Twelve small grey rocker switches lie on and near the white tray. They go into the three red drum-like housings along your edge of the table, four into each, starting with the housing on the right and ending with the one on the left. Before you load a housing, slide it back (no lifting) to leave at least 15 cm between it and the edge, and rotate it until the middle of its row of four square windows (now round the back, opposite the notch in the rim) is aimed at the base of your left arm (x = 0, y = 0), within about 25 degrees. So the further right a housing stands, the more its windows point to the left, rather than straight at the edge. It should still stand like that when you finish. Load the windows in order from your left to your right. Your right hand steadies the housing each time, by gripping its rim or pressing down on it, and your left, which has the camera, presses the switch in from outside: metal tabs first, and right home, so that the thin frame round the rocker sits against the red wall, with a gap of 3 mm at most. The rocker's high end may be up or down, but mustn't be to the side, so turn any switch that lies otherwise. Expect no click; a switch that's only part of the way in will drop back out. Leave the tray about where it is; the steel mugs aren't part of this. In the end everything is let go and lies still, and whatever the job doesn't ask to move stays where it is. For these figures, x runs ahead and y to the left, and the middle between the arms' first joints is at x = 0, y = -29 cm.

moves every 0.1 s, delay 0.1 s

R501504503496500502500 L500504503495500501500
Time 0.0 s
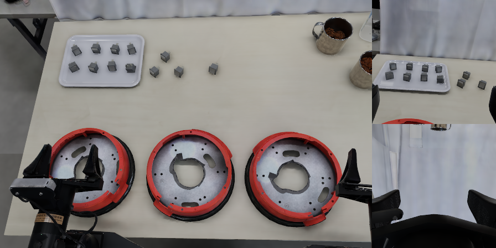C567 R582649293519509598402505518100 L429655304505512599600494496100

R502509506491501504500 L501508506491500501500
R503516510485501507500 L501513510485500502500
R504519513481502509500 L502515513481501503500
R504521514479503510490 L502518515478501503487
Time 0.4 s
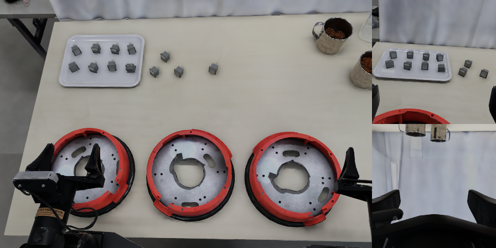C567 R582654295519524595402502519100 L429660306505526596600495496100

R504523514478503510490 L502521515477501503487
R504525513478504510486 L502523515477502503479
R504527513478504510490 L502525515478502504485
R504529512478505509485 L503527515478502503477
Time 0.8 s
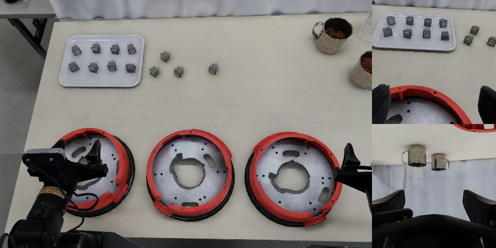C567 R583663299518549585403497522082 L429668310505551586600498496074

R504530511478505509489 L503528515478502502483
R499526512479503508489 L507519524480504502479
R494522512481502508493 L512509533482506503487
R493515510485501507500 L512502531487506502494
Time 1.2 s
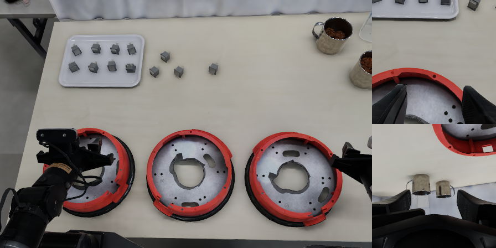C567 R583672303515570570404493528066 L431675317506570571600499492045

R486510510487500507500 L515499532490506502500
R480508512487498507500 L519500533491508502500
R475507513486499509500 L522497537492509502500
R470505512485499508500 L523498537493510503500
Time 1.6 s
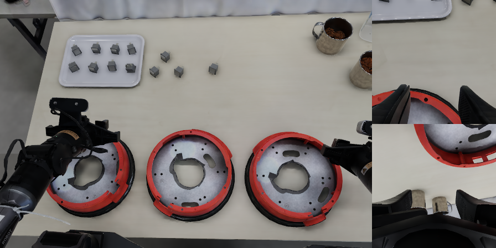C567 R578675307509581559405490528065 L435675329509578562599500485045

R464504510485499508500 L525500537494510502500
R462505509485499507500 L526502536494509502500
R460503507485499505500 L528504534494509501500
R457502504485499504500 L529505533495509501500
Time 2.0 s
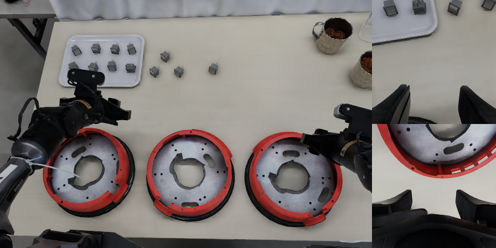C567 R565677310501590544405487528065 L442675342513582556597501475045

R456501501485500503500 L528506532495510501500
R469501500489500502500 L521505522496507501500
R470502497489500500500 L522506520497507500500
R465502494488500499500 L526509522496507500500
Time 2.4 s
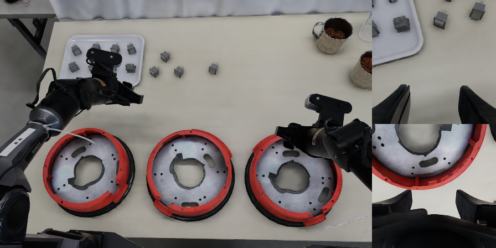C567 R553677310498595532405489529065 L449677351516584551594502467045

R458502492487500499500 L530511527496509501500
R470502494490500499500 L524508520497507501500
R471505491490500497500 L525510518497507500500
R468508488490500496500 L528512519497508500500
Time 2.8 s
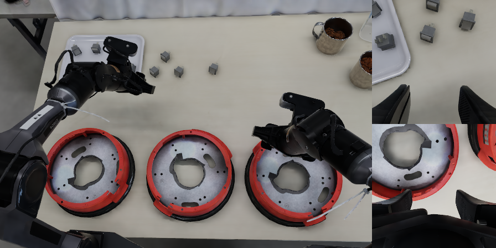C567 R542677308499598521405493529065 L456680359519586547591502460045

R462509485489500495500 L532515522496509500500
R473507489492500496500 L525512515497507500500
R485510492494500497500 L525513513497507500500
R492513495496501498500 L525514513497507500500
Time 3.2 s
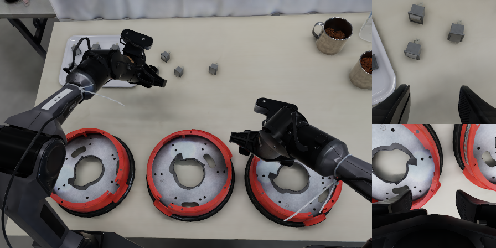C567 R531680305502599513404499529065 L463685365522588543588501452045

R495514496497501498500 L526515513497507500500
R495513496 L524513510497506500500
R496511497 L520510507497505500500
R498509497 L517508505498505500500
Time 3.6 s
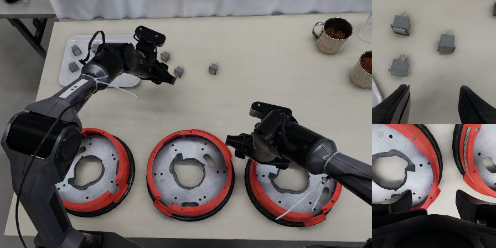C567 R530683304504599511405501530065 L470690370524589539585501447045

R500506498 L514507504498504499500
R501504498 L513506503498503499500
R501504498 L512506502498503499500
R501504498 L512505502499503500500
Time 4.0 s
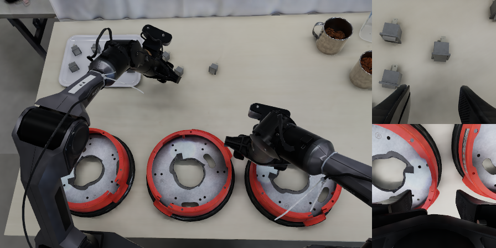C567 R530684303504599511405500530065 L473692372525589537583500444045

R501504498 L512505501499503500500
R501503499 L511504501499503499500
L508503500
L506501500
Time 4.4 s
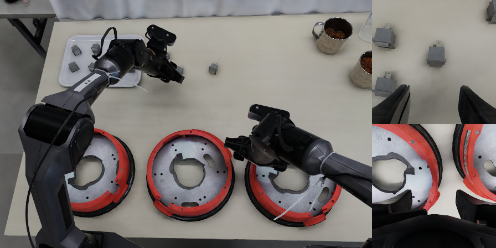C567 R530685303505599510405501530065 L475694373526589536582500443045

L505500499
L505500499
L505500499
L505500499
L504500499
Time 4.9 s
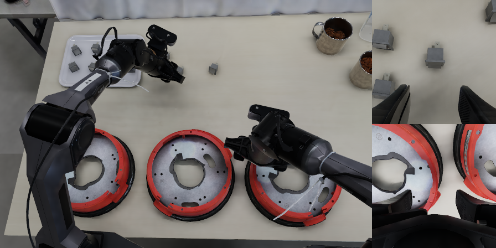C567 R530685303505599510405502530065 L475694373526589536582499442045

L503500499
L502500499
hold
hold
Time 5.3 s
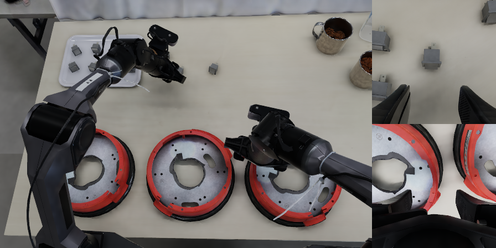C567 R530685303505599510405502530065 L476694372527590536581499442045

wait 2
R500509502500499499500
R501519505500498499500
R502525507499497499500
R502527508
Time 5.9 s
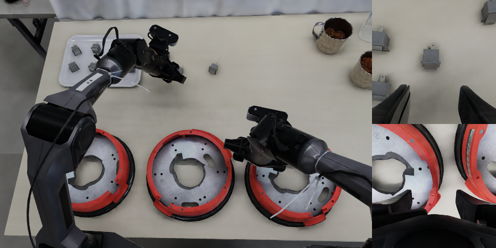C567 R530690304506599509404503528065 L476694372527590536581499442045

R502527507500498500495
R502527505501499501495
R502520503501499501492
R501513503501500501492
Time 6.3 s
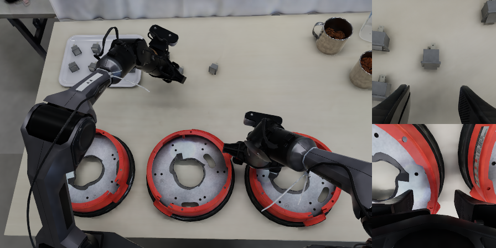C567 R530699304506599509403503526058 L476694372527590536581499442045

R501506503501501500492
R502502503500501500492
R502500502500501500492
R502500502500501500492
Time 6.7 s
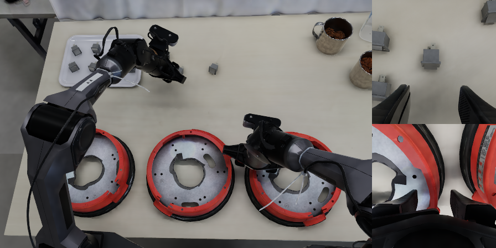C567 R530700305506599510403503525046 L476694372527590536581499442045

R502500502500501500492
R502500502500501500492
R501499501500500500492
R500499501500500500492
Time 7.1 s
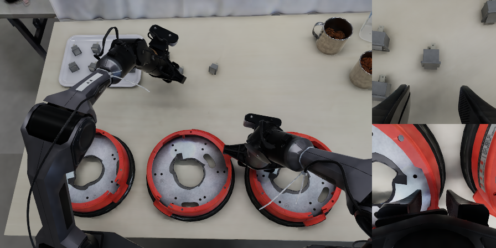C567 R530700305506599509404503526034 L476694372527590536581499442045

R500499501500500500492
R500499501500500500492
R500499501500500500492
R499499500500500501492
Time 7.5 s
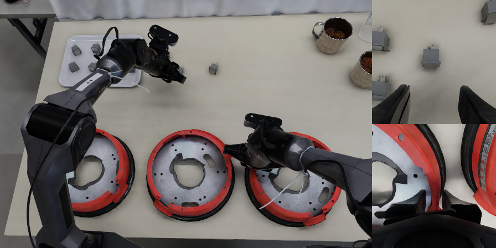C567 R531700305506599509404503526022 L476694372527590536581499442045

R499499500500500501492
R499500500500500500492
R499500500500500500493
R499499500500500500495
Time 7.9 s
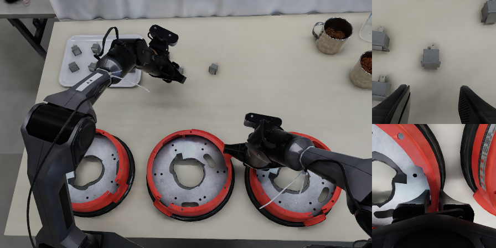C567 R530700305505599510403502526012 L476694372527590536581499442045

R499499500500500500495
R499500500500500500495
R499500500500500500495
R504500503500492500506
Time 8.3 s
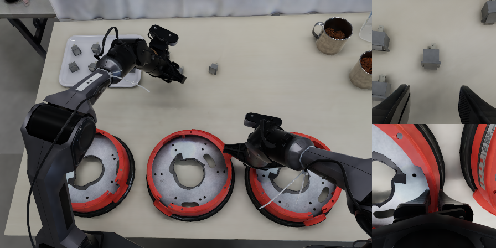C567 R530700305505599510404502527012 L476694372527590536581499442045

R509500506500484500500
R514500508500477500500
R518500507501474499500
R520500506501473499500
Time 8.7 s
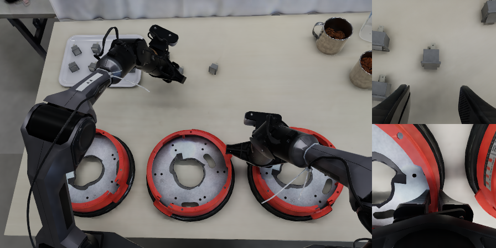C567 R533700307503600509401502510012 L476694372527590536581499442045

R521500504501473499500
R521500502501473499500
R521500501501474499500
R522500500501474499500
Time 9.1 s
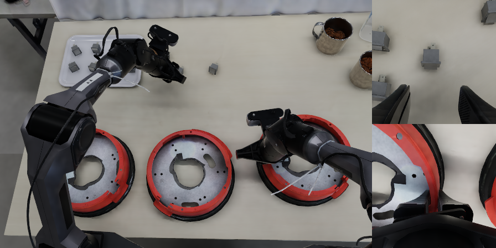C567 R539700308500600509401501483011 L476694372527590536581499442045

R522500500501474500500
R523500499501474500500
R522500498501473500500
R523500498501473499500
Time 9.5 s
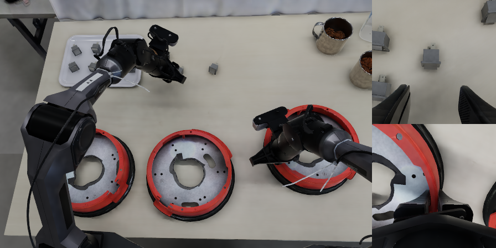C567 R546700308496600508409500458011 L476694372527590536581499442045

R522500498502473500500
R523500497502473500500
R523500496502473500500
R522500496502474500500
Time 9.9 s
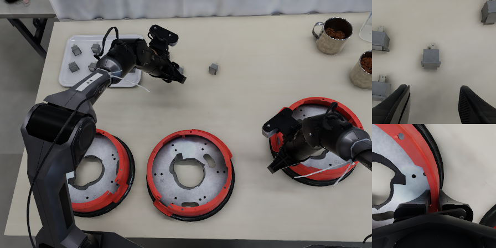C567 R553700307493600506424499436011 L476694372527590536581499442045

R522500496502474500500
R522500495501474500500
R522500493501473499500
R521500490501474499500
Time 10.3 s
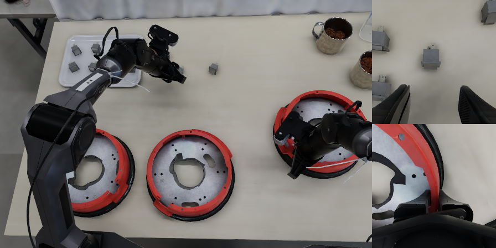C567 R560700307491599506443499418011 L476694372527590536581499442045

R520500488501474500500
R513500490500482500500
R511500490500483500500
R510499491500484500500
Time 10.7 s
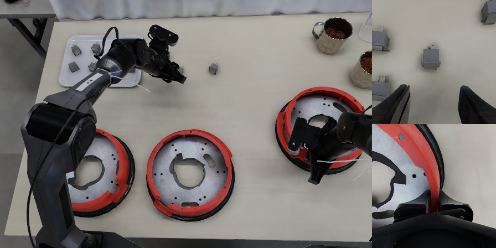C567 R566700305490599504462500408011 L476694372527590536581499442045

R510499491500483500500
R507500492499487500500
R506500493499489500500
R506499494500489500500
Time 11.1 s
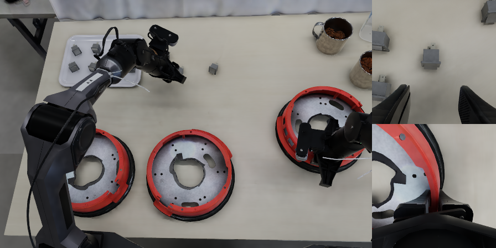C567 R569700304490599503474500403011 L476694372527590536581499442045

R507499494500488500500
R507500494499487501500
R506499494499489501500
R503499495499492501500
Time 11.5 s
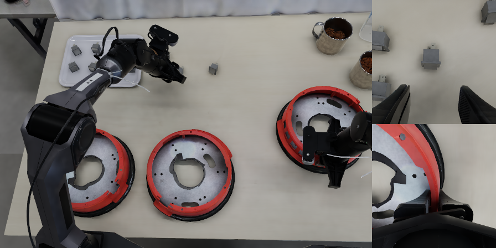C567 R572700303489599502485500401012 L476694372527590536581499442045

R500499497499495501500
R498499497500497501500
R498499498
R498499498
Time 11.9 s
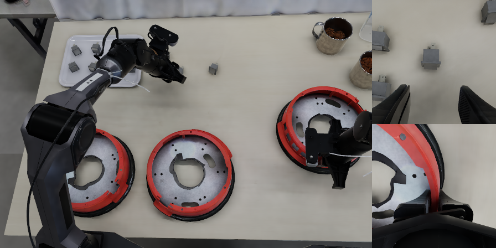C567 R573700303489599502487500401012 L476694372527590536581499442045

R498499498
R498499498
R498499498
R499500498
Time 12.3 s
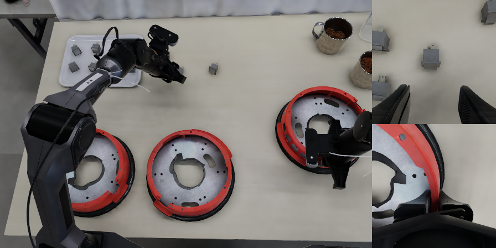C567 R573700303488599501489500401012 L476694372527590536581499442045

hold
hold
hold
hold
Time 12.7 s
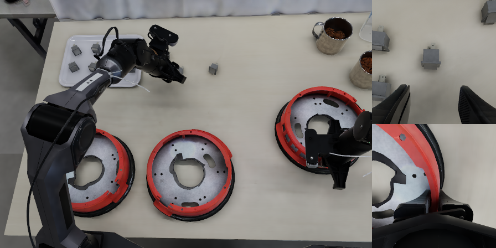C567 R573700303488599501489500401012 L476694372527590536581499442045

R500500499500500499539 L501514505
R500500500500500499539 L503527511502500500500
R500501500499501500526 L503529512
R501491499499501500506 L503518510
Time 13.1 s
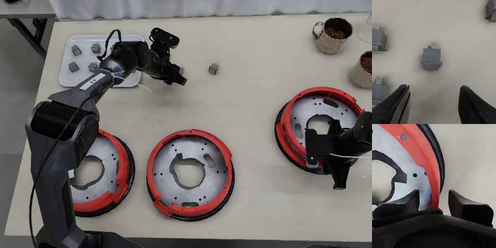C567 R573700303488599502490500401049 L476701374526590535581499442045

R501482499 L502506506
R501477501 L501499504
R501483504 L501497504
R502486504 L501498504
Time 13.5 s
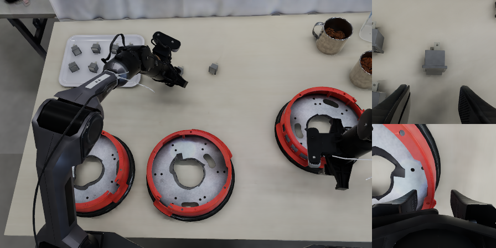C567 R572695302487599500490499401050 L476703374526590536581499442045

R502487504 L501498503
R502487505 L501498503
R502488505 L501498502
R503489504 L501499502
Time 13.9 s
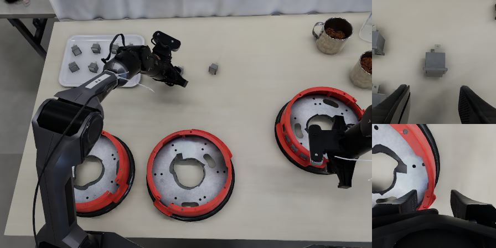C567 R572691302487599500490499401050 L477703375527589537581500442045

R503489504
R502489504
R503490505
R503493505
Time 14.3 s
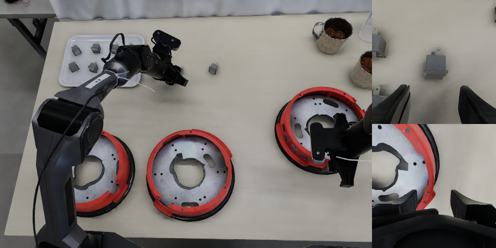C567 R572688302487599500490499401050 L477702375527589537581500442045

R503496505
R503497504
R503497505
R502498504
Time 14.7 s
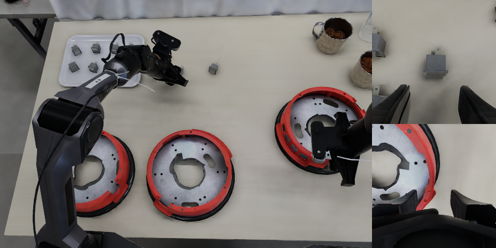C567 R572687302488599500490499401050 L477702375527589537581500442045

R501499502
hold
hold
hold
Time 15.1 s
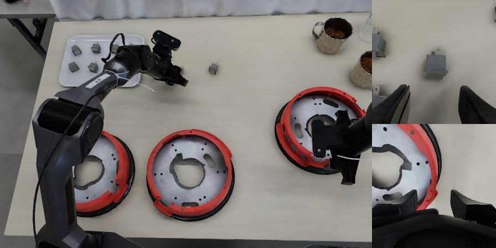C567 R572687303488599501489499401050 L477702375527589537581500442045

R502500502500505499500 L503505503
R504499503499510499500 L507511506499501501500
R506498504498516499500 L507517507499501501494
R508498505498521499500 L506520505499501501494
R509499504497523500500 L501518502499500501494
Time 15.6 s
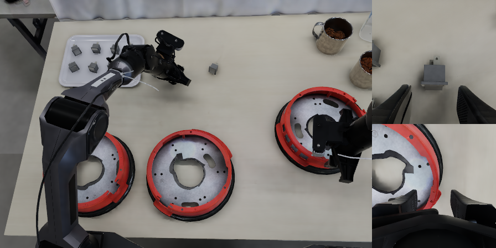C567 R573686304490599502475499403050 L479707377527589536581500441040

R509500503496524500500 L500515501
R509500503496524500500 L500507501
R510501503496525500500 L500503501
R510501503496525499500
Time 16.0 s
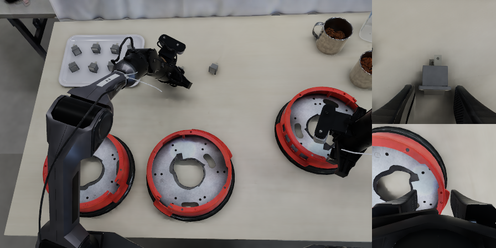C567 R576685306491600503450498414050 L479710378526589536581500441037

R510501503496525499500
R510501503496525500500
R510501503496525500500
R510501503496525500500
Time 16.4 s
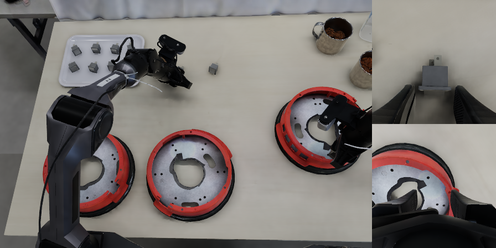C567 R579684307492600502428496431050 L479711378526589536581500441037

R510501503496524500500
R511502502496524500505
R511502502496525499505
R511502502497525499500
